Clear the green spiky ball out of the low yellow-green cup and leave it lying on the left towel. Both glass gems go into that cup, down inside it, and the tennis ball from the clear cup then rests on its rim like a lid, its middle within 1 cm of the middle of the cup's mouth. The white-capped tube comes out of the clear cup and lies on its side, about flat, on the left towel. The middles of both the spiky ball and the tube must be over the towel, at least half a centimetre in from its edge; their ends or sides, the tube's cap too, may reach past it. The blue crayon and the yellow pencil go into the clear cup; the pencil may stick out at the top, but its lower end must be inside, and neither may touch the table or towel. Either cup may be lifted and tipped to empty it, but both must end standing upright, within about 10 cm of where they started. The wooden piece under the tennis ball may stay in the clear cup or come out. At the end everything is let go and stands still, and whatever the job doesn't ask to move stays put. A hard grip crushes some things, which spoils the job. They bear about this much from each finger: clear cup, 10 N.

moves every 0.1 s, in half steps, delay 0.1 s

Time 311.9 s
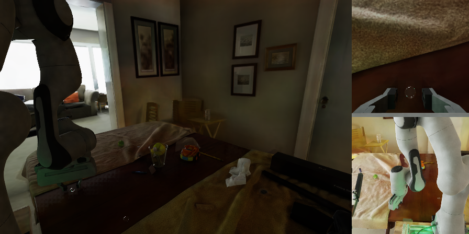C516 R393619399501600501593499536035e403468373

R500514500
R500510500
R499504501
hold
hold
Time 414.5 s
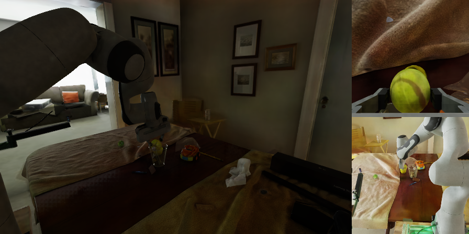C516 R471603473511599508580487559058e453491370

R504502487486502506500
R506502492480502511500
R507504499479500513500
R508506509480500514500
R510510513480500514500
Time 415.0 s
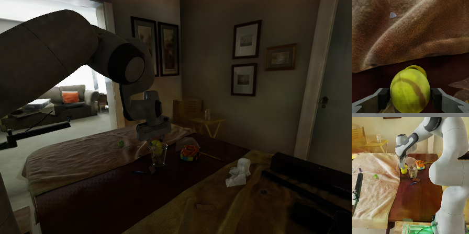C516 R472603471505600496580498559058e453493371

R510512516480502514500
R507512513484502510500
R506512511491502506500
R506510509
R504508504
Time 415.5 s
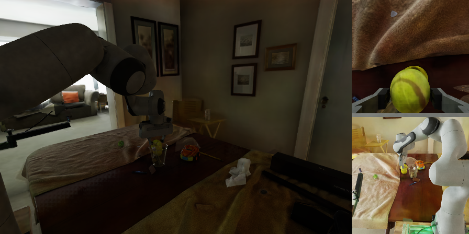C516 R472603473498599487580509559058e453499374

R506506503
R504504501
R504502501
R504502501
R504502501
R504502501
R504502501
R503502500
hold
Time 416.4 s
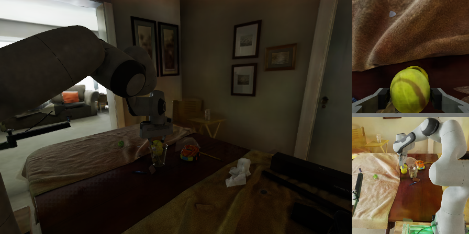C516 R473604473498599487580509559058e453500374

hold
hold
hold
hold
hold
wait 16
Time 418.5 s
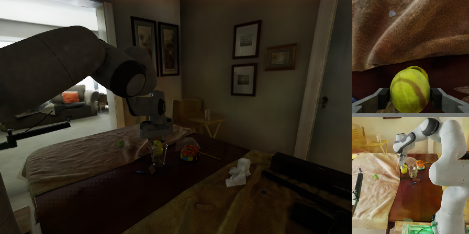C516 R473604473498599487581509558058e452501375

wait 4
R503502503494500503500
R504504504487498507500
R504506507480498511500
R504506513479498515500
R503508517481498518500
R500508520484498521500
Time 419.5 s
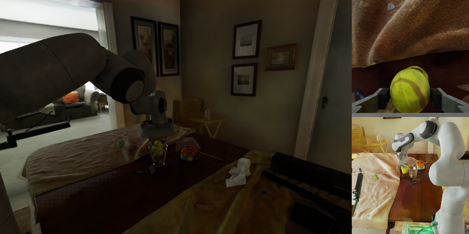C516 R474604472497597475581517557058e450506377

R501508518490498518500
R500508517496498516500
R498504516501500513500
R494498514503498511500
R491498511503498511500
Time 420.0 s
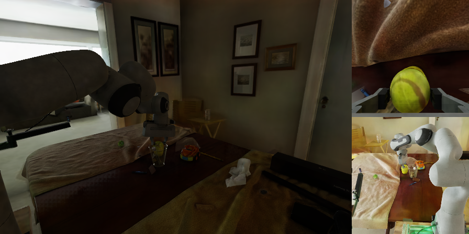C516 R475606474494595470580523555058e447515381

R491498508503498511500
R491498508503498511500
R491498508504498513500
R491498508504498513500
R490498507504496510500
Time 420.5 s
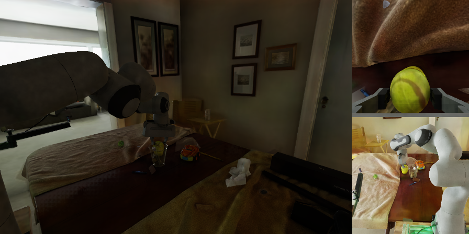C516 R475606474493595470581523554058e447516381

R490498507504496510500
R490498507504496510500
R490498507504496510500
R490498507504496510500
R490498507504496510500
R490498507504498510500
R493498507503498509500
R496498504
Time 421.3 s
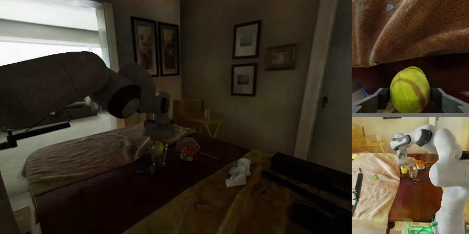C516 R474606474490595471579526556058e447516381

R499498504
R499498504
hold
hold
hold
hold
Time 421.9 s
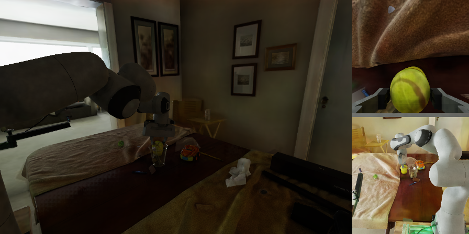C516 R474606475489595471578526556058e447516381

hold
hold
hold
hold
hold
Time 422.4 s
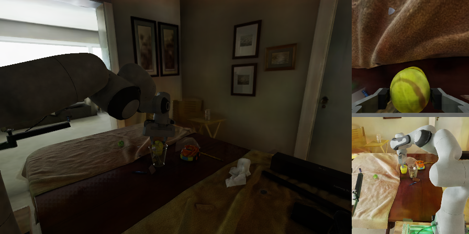C516 R474606475489595471578526556058e447517381

hold
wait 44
R499500499500500500517
R499500499500500500517
R499502499500500500512
R499502499
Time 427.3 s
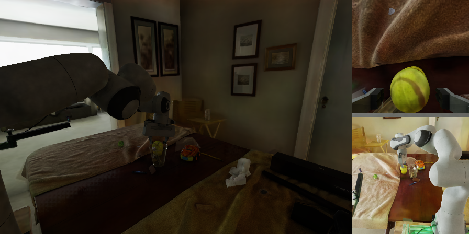C516 R474605475489595471578526556076e446517381

hold
hold
hold
hold
R500468497499502499500
R500432497
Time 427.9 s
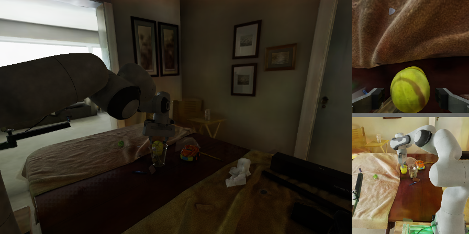C516 R474605475489595471578527556074e447515381

R500412480497516491495
R499406465494532486495
R495426446492544483494
R492450435489548483494
R492472432487548482494
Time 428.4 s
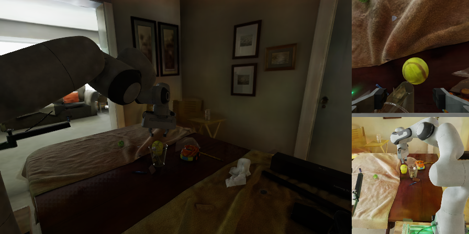C516 R475591471491595469588522541055e449503378

R493484433487548482494
R492488438486550480494
R492484441486550483494
R492480443486550483494
R493478445485550484494
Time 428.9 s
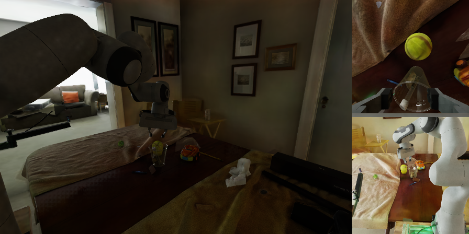C516 R474588459490592462598515510038e450491373

R495476443483550486494
R493474442480548486494
R493474442480548489494
R492474443479548490506
R492480446479546493500
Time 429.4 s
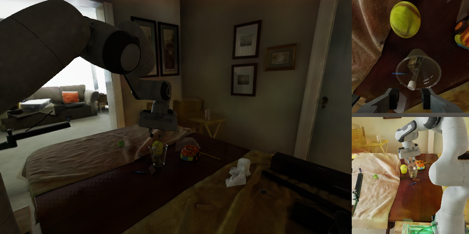C516 R474584447484587454597507478032e450485369

R493484453480542494500
R495490463484536496506
R493502476490526496500
R493510487494518497500
R492514494497512497500
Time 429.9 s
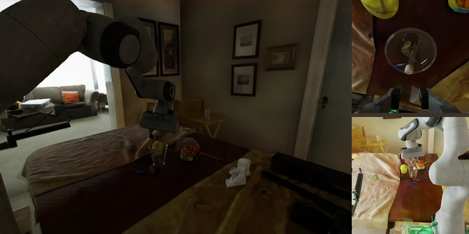C516 R474583440476583450591502459027e451483367

R493516499497510497500
R493518501499510499500
R494520503499510499500
R496518507501508499500
R497514511
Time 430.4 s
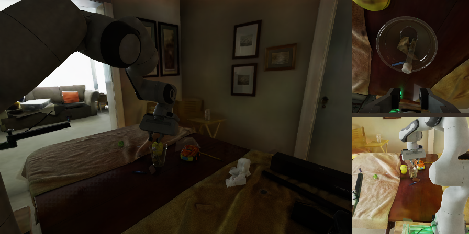C516 R473585437473581448589500455027e451483367

R497512514
R497510514
R497510514
R497510514
R497510514
R496510516
R497510514
R497508511
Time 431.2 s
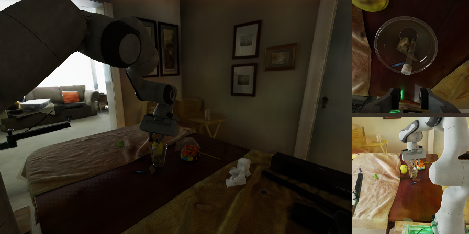C516 R473586438473582449588500453027e451483367

R497508508
R497508508
R497508508
R497506508
R497506508
R497506508
R497506508
R497506508
R497506508
R497506508
R497506508
R499504507
R500502506
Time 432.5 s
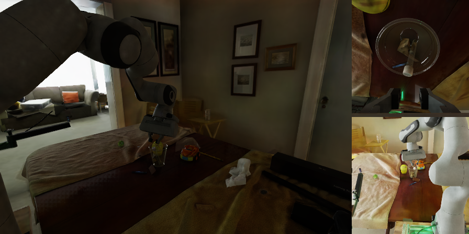C516 R472587438473582450588500453027e452483367

R503500506
R504498504
R504498504
R504498504
R504498504
R504498504
R504498504
R504498504
R503498503
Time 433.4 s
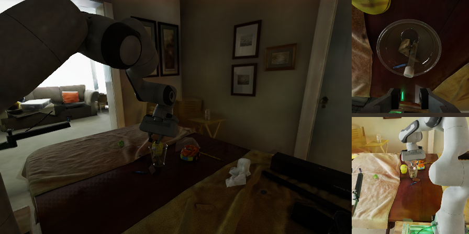C516 R472587439473582450588500453027e452483367

hold
hold
hold
hold
hold
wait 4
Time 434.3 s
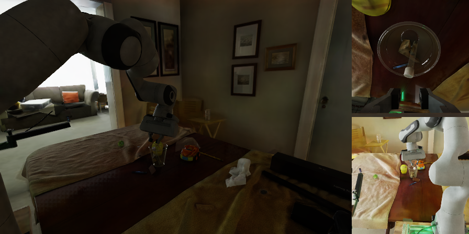C516 R472586439473582450588500452027e452484367

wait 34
R500514500500502500500
R499526501500506500500
R497534500500508500500
R497536503500510500500
R499532504500510497500
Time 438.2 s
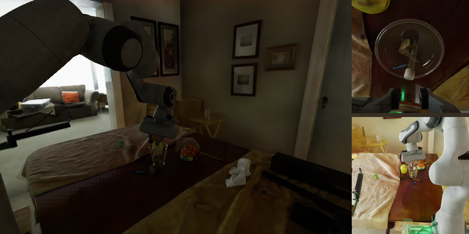C516 R472589438472581449588501452027e452485368

R500528506500508497500
R501520507501508499500
R503518506501506499500
R503520506503506497500
R501518504501506496500
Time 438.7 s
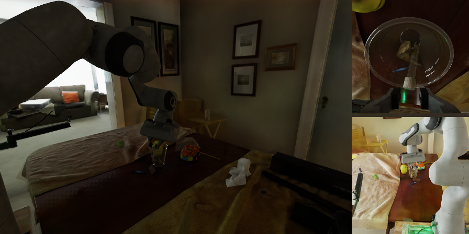C516 R472593438470581450587501450027e453488369

R501514504501506496500
R500510503
R500506506
R500504506
R500504506
R501504504
R501504504
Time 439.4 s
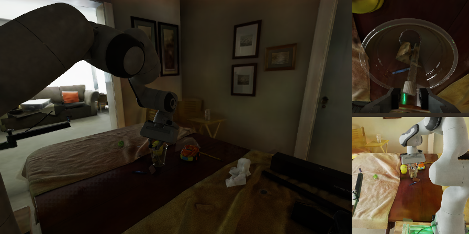C516 R472594439470581450586501450027e453489369

R500504503
R500504503
hold
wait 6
R499502499501500501495
R499502499501500501495
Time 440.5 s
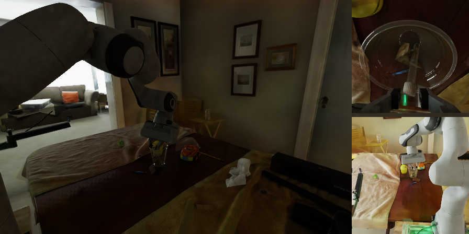C516 R472595439471582451586499449025e453489369

R499502499501500501493
R499502496500500503493
R499502496500500503495
R499502496500500503493
R499502496500500503495
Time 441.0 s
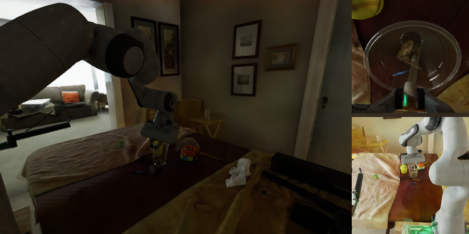C516 R472595440471582451586499449019e453488369

R499502496500500503495
R493476493500500503506
R489452491
R483428489
R479404484
R475384480
